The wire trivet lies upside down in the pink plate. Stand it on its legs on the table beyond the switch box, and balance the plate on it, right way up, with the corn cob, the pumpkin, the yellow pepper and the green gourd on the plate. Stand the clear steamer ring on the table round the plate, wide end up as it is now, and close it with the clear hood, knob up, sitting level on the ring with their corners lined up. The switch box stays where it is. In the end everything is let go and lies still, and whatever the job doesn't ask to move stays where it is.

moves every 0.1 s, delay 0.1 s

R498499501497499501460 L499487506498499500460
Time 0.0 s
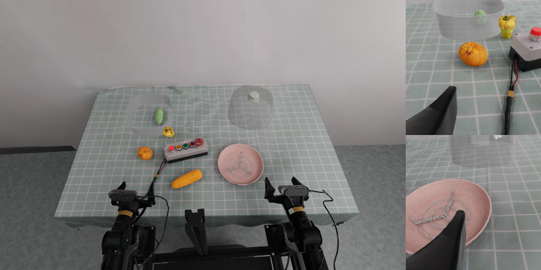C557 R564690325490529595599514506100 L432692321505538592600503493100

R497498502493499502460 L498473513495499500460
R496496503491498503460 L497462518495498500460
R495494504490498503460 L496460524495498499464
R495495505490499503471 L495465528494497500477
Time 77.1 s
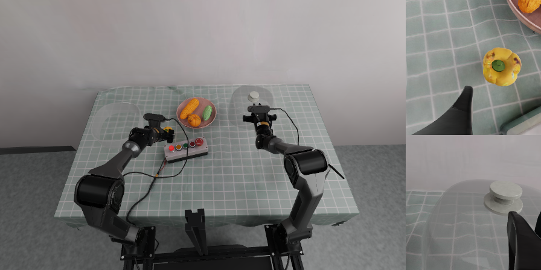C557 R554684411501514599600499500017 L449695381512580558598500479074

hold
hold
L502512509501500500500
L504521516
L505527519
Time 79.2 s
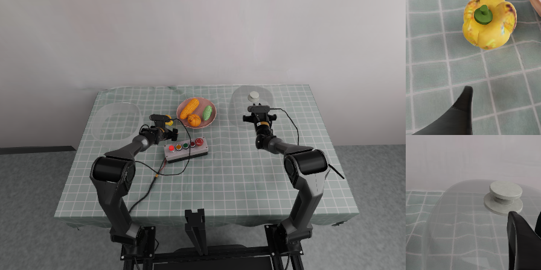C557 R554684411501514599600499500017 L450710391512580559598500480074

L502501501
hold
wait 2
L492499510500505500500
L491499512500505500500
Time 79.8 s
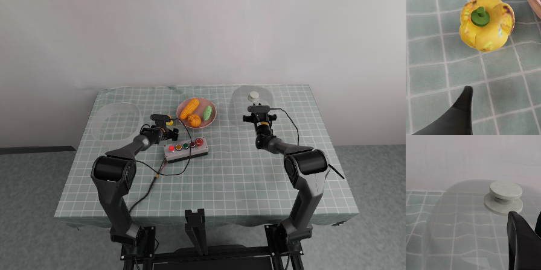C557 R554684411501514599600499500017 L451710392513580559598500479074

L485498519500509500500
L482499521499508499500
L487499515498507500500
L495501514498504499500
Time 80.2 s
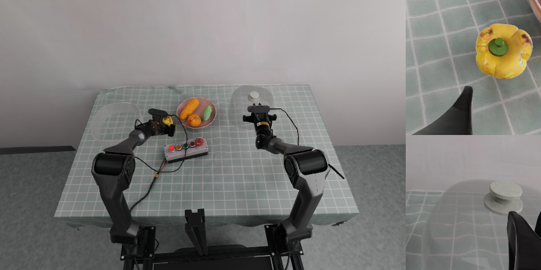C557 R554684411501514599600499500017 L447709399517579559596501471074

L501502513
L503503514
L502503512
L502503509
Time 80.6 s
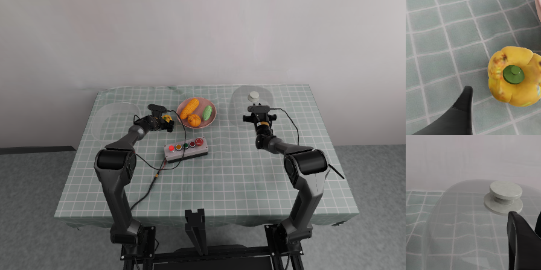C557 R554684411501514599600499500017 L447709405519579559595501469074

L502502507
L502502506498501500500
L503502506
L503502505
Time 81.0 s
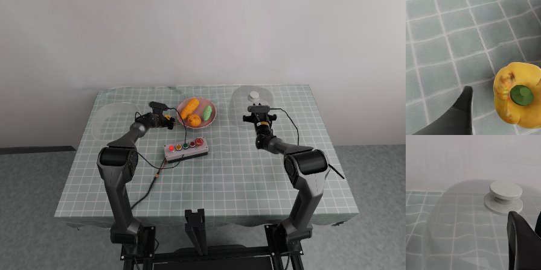C557 R554684411501514599600499500017 L447709409519579559595501468074

L503502504
L502502501
L501502499
L501501497
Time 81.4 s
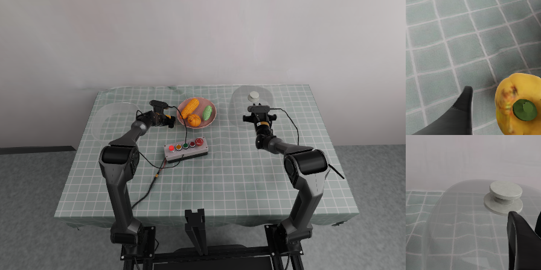C557 R554684411501514599600499500017 L447710410519579558595501468074

L501501497
L501501497
L501501497
L501501498
hold
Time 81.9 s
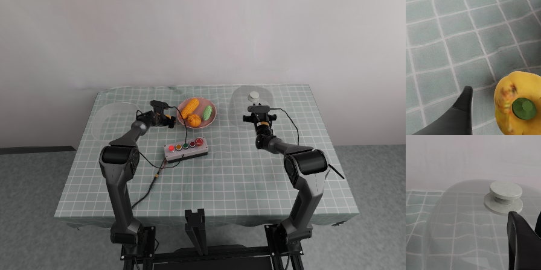C557 R554684411501514599600499500017 L448710410519580557595501468074

hold
hold
hold
L500499500501500500460
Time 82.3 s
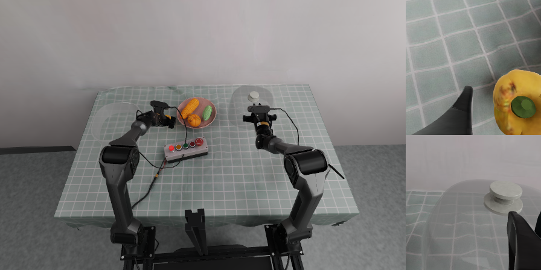C557 R554684411501514599600499500017 L448710410519580557595500468074

L500499500501500500460
L500499500500501500460
L500500500500500500460
L500499500500500500460
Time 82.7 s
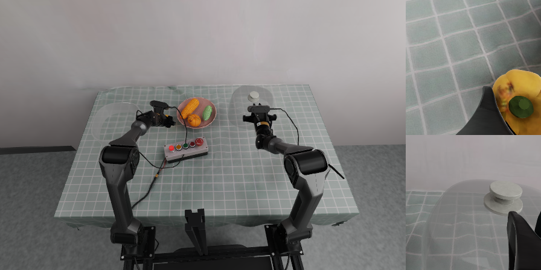C557 R554684411501514599600499500017 L448710410519580557595500467043

L500499500500500499460
L500500500500500500460
hold
hold
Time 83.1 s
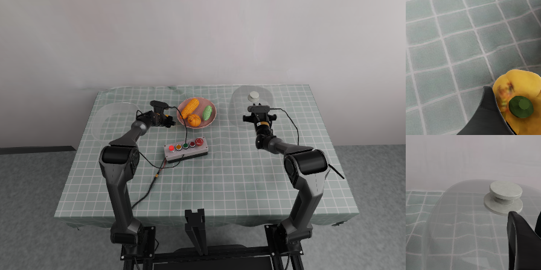C557 R554684411501514599600499500017 L448710410520580557595500467043

L502480502501501500490
L504461505
L514447514503505499490
L522441521506507499490
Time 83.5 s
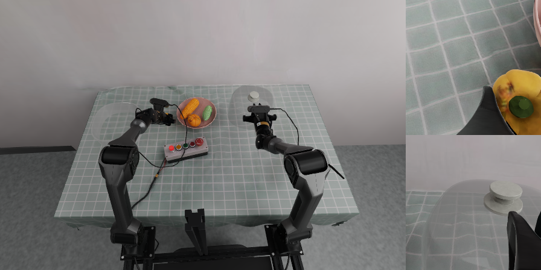C557 R554684411501514599600499500017 L449702412521580557594500466043

L534448525506511499490
L542459525504514500490
L545477519501515501490
L544489511499516502490
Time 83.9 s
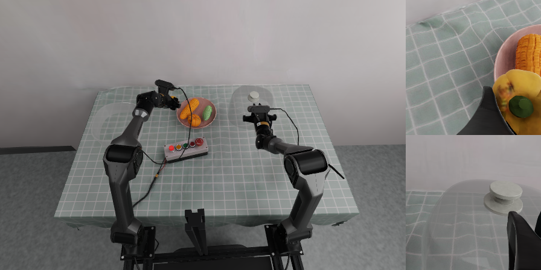C557 R554684411501514599600499500017 L460686420530575560589500455043

L540495507498515502490
L540498501498515502490
L542499496497516502490
L538500494497515502490
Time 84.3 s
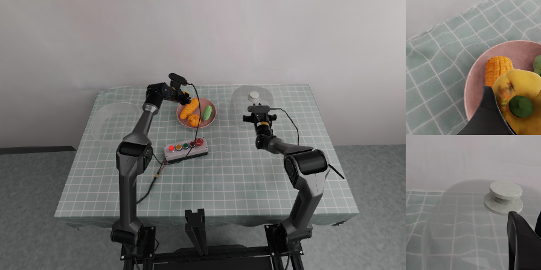C557 R554684411501514599600499500017 L474684423538576553580502440043

L534513490496514502490
L527523487496512502490
L523529488496510502490
L515530492497506501490
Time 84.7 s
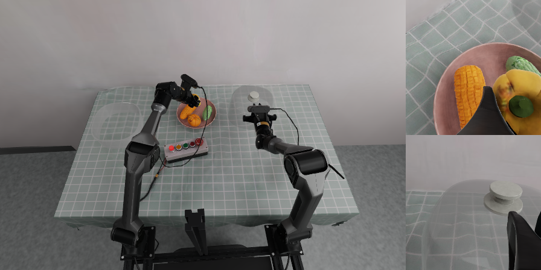C557 R554684411501514599600499500017 L484687419543579544570501429043

L508527498
L503523502
L502517503
L501514503
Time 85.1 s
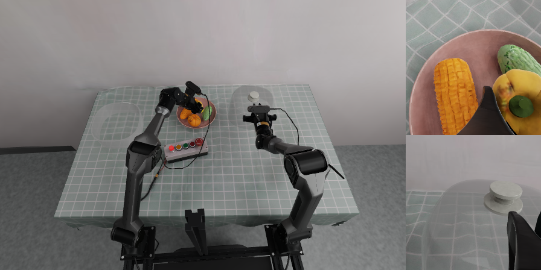C557 R554684411501514599600499500017 L487696418544580540567500426043

L501513502
L501512502
L501512501
L501512502
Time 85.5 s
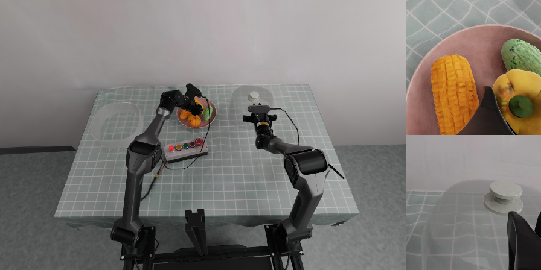C557 R554684411501514599600499500017 L487699418544580540567500426043

L501511502
L501508501
L501505501
L501504501
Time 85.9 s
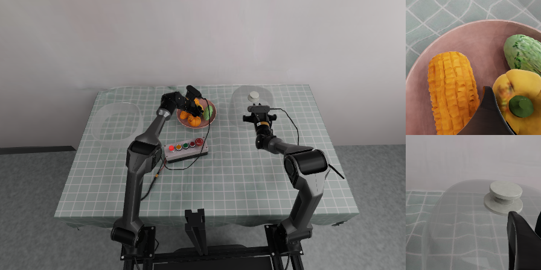C557 R554684411501514599600499500017 L487701418544580540567500426043

L501502501
L501502501
L501502501
L501502501
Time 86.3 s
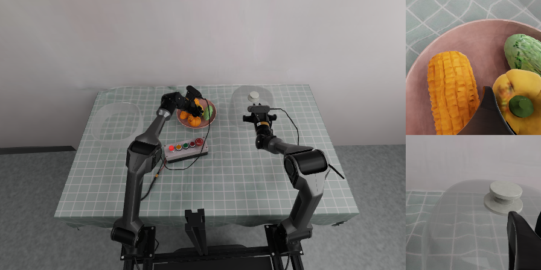C557 R554684411501514599600499500017 L487701418544580541567500426043

L501502500
hold
hold
hold
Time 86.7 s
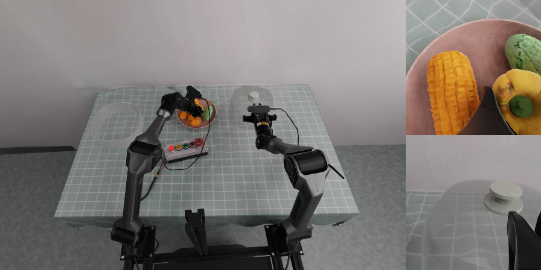C557 R554684411501514599600499500017 L487702418545580541567500426043

hold
L500500500500500500514
L500500500500500500508
L500500500500500500506
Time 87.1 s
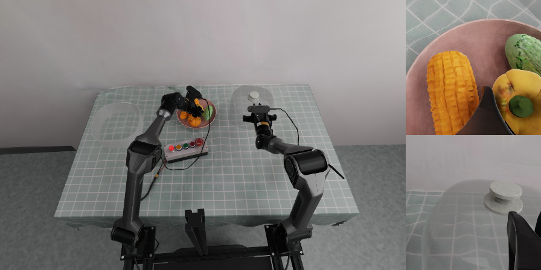C557 R554684411501514599600499500017 L487702418545580541567500426052

hold
hold
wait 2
L491482492
L482465484
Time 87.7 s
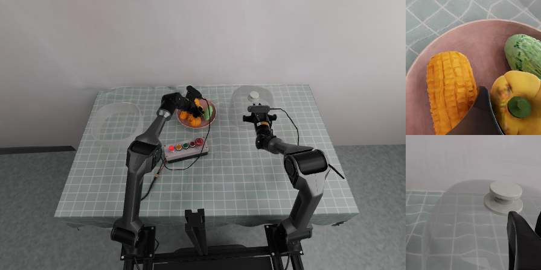C557 R554684411501514599600499500017 L487702418545580540567500426051

L468463487499494501500
L458468493499489501500
L456481498498486501500
L453494500497484502500
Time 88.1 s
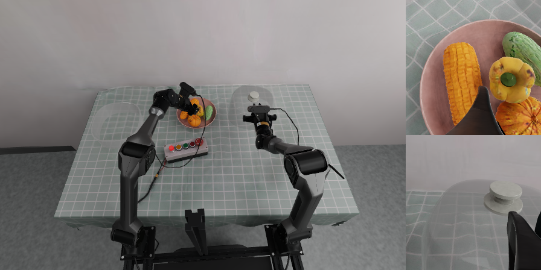C557 R554684411501514599600499500017 L478692415542580543573499431051

L452499501497482502500
L456499503498483502500
L455497503499483502500
L453496502499482502500
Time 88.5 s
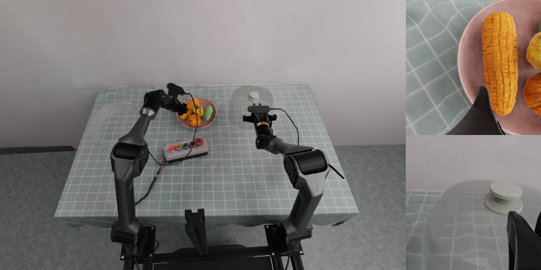C557 R554684411501514599600499500017 L466693415534583545582498443051

L456496501500483502500
L454496500500482502500
L452496498500482502500
L455496498500483502500
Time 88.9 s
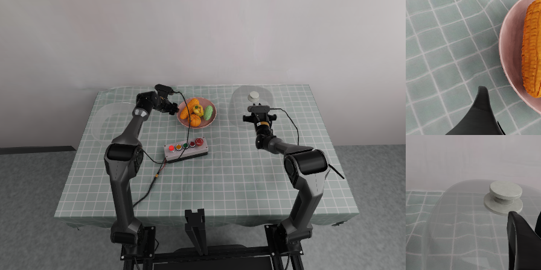C557 R554684411501514599600499500017 L452694414522584549592498462051

L454495496501482502500
L453495495501482502500
L456495494501483502500
L454494493501482502500
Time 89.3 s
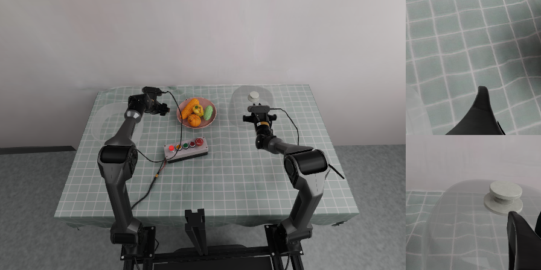C557 R554684411501514599600499500017 L439695413512585551598499479051

L453494491502482502500
L455494491502483502500
L454494489502483502500
L454494487502482502500
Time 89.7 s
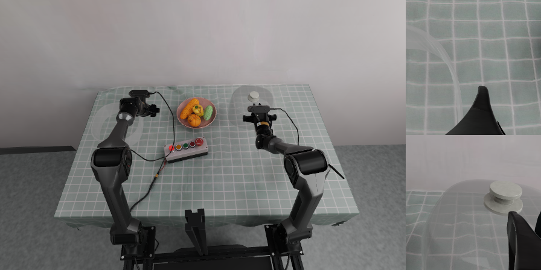C557 R554684411501514599600499500017 L427695410503585552600499495051

L456494487503483502500
L456494485503483502500
L455494483503482502500
L458494483503483501500
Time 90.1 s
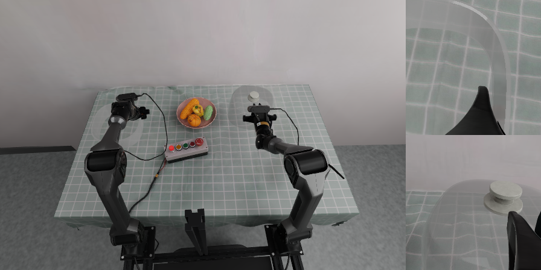C557 R554684411501514599600499500017 L413695405491585552599500516051

L457493481504483501500
L457493479504482502500
L459493479504483502500
L460493478505483502500
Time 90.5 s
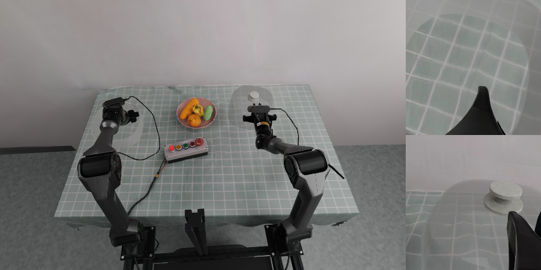C557 R554684411501514599600499500017 L401695398481583552594500535051

L460493476505483501500
L462493476505484501500
L462493474505484501500
L464494472505484502500
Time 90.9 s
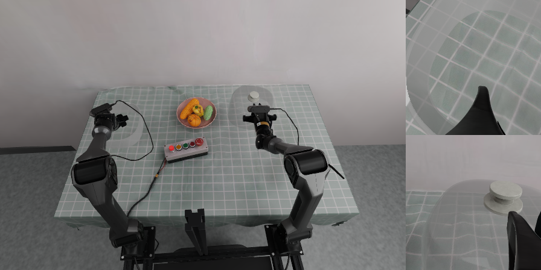C557 R554684411501514599600499500017 L391695391473582551587498549051

L466494473505484502500
L476494481504489502500
L480494484504491501500
L483494485504492501500
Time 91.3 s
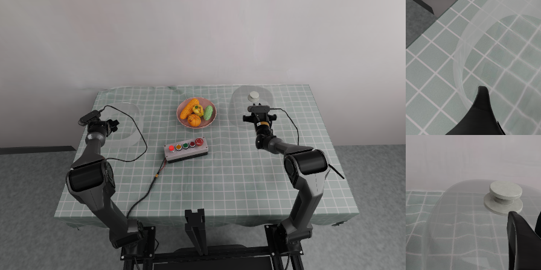C557 R554684411501514599600499500017 L383695384465580549579497562051

L483494484504492501500
L485494486503493502500
L487494489503495502500
L488494491502496502500
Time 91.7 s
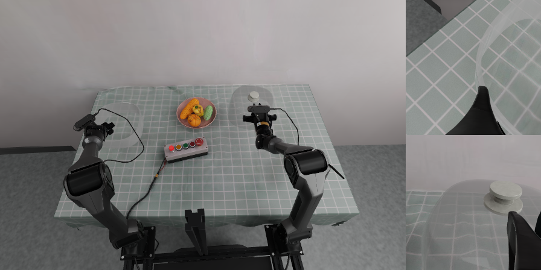C557 R554684411501514599600499500017 L379695379462579548574494567051

L489494491502496501500
L489494491502496501500
L489494491502496501500
L491495492502496502500
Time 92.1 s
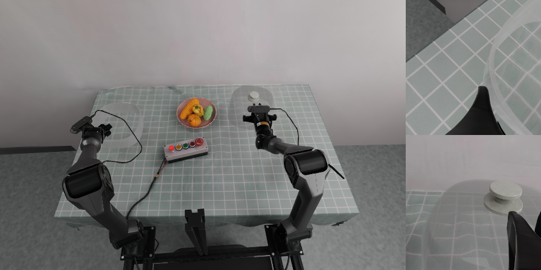C557 R554684411501514599600499500017 L376695377460578548571493570051

L493495495502497502500
L494495497
L495494498
L495494498
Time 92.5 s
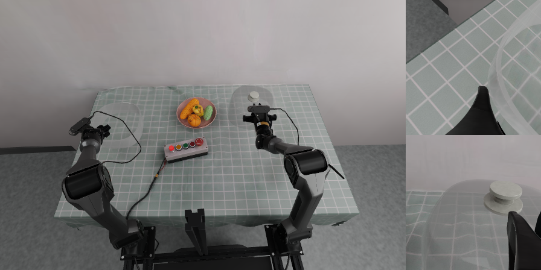C557 R554684411501514599600499500017 L376695376459578547569493572051

L496494498
L496495498
L498497499
hold
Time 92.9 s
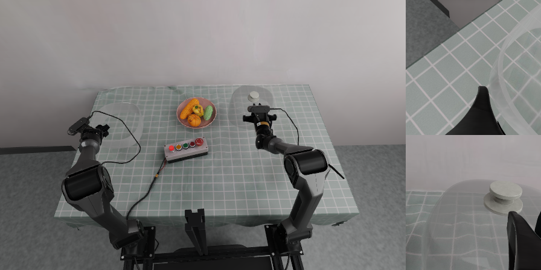C557 R554684411501514599600499500017 L375694376458577548569493572051

hold
hold
L500500500500500500473
L500500500500500500473
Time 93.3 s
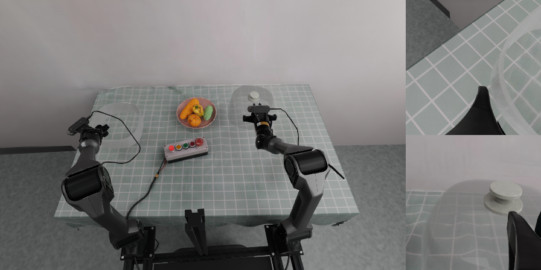C557 R554684411501514599600499500017 L375694376458577548569493572039

L500500500500500500485
hold
hold
hold
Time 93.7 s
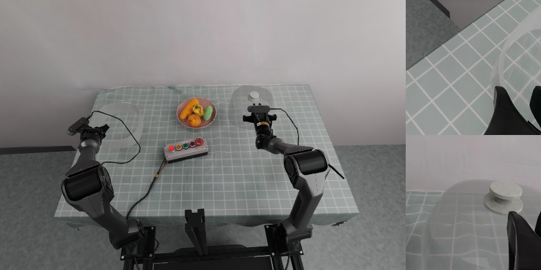C557 R554684411501514599600499500017 L375694376458577548569493572024

hold
L493511507
L487520512500501500500
L484525515
L485524515
L488519514
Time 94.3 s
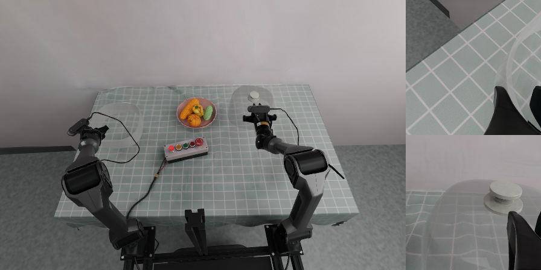C557 R554684411501514599600499500017 L371700379458577548569493572024

L490515512
L492512511
L493511509
L494509508
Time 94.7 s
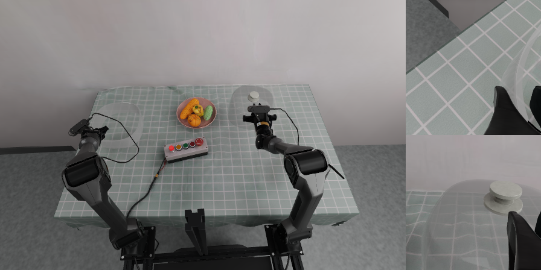C557 R554684411501514599600499500017 L369704381458577548569493572024

L494509508
L494509508
L494509507500501500500
L495507506
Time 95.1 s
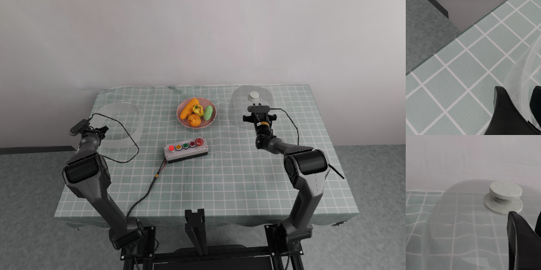C557 R554684411501514599600499500017 L367706383458577548569493572024

L497505504
L498503504
L499503503
L499503503
L499503503
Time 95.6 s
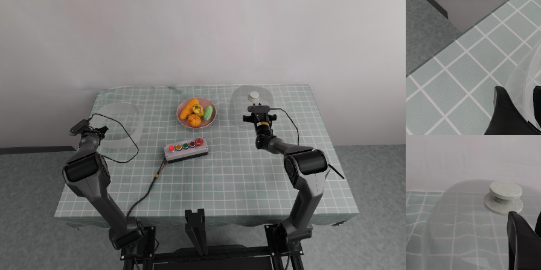C557 R554684411501514599600499500017 L366707384458577549570493571024

L499502502
hold
hold
hold
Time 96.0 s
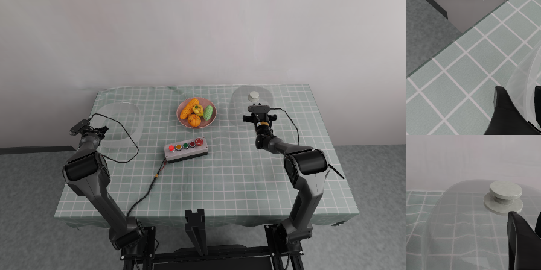C557 R554684411501514599600499500017 L366708384458577548570494571024

hold
L500500500500500500476
L500500500500500500476
L500501500500500500490
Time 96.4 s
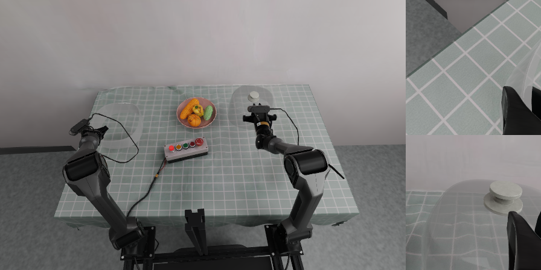C557 R554684411501514599600499500017 L366707384458577549571494571010

L501501500500499499491
L501501500500499499491
L500501500
L501500500
hold
L500480501
L500459502501500501491
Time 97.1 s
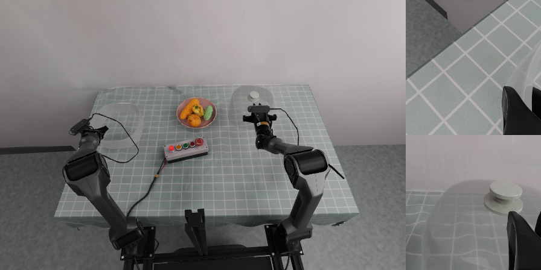C557 R554684411501514599600499500017 L366707384458577548570494571010

L505440505502502501491
L510425509504503502491
L522425514505507502491
L532431517504510502491
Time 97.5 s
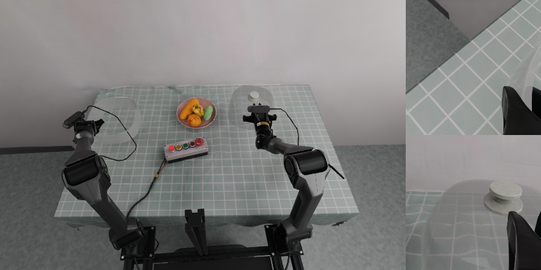C557 R554684411501514599600499500017 L367690386459578548571494570010

L539447518503512502491
L540459518502512502491
L538466516503511501491
L538470517503511501491
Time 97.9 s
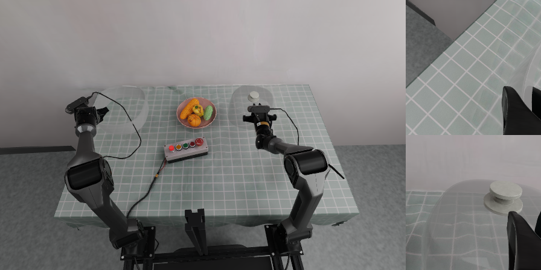C557 R554684411501514599600499500017 L378680391465578552579495562010

L539471518503511501491
L541472518503511501491
L542476519503512501491
L542481520503512501491
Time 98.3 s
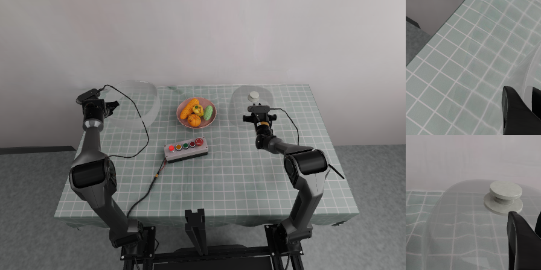C557 R554684411501514599600499500017 L392674397472578556586494551010

L543484520503512501491
L530488514503508501491
L530490514502508500491
L533490517502510500491
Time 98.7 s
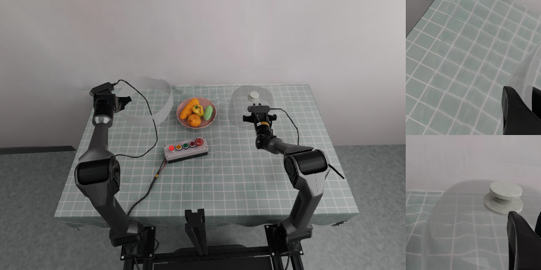C557 R554684411501514599600499500017 L403673402478578559591495541010

L539490520502511500491
L530490515503509500491
L532490514503509500491
L535490516503510500491
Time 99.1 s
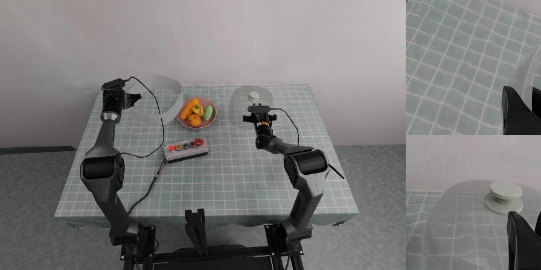C557 R554684411501514599600499500017 L413673406484578560595494532010

L539489519503511501491
L531490514503509500491
L532490514503509500491
L535489516503510500491
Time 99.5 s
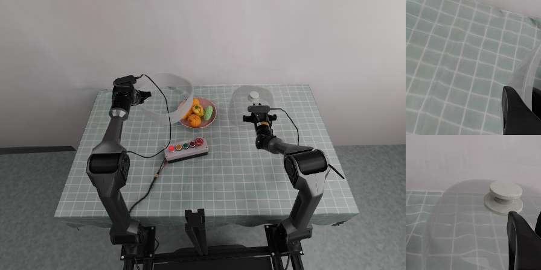C557 R554684411501514599600499500017 L424673411491578561598494521010

L539489519503511500491
L531489513503508500491
L532489512503509500491
L535489514503510500491
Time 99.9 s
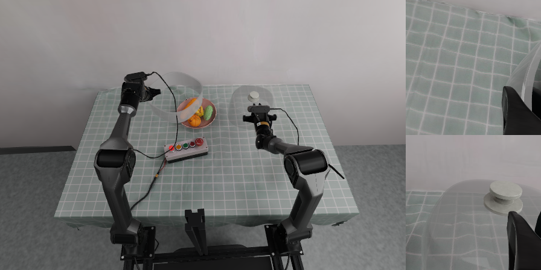C557 R554684411501514599600499500017 L433673416497578562599494512010

L541488518503511500491
L532489512503508499491
L532496510502508499491
L532502510502509499491
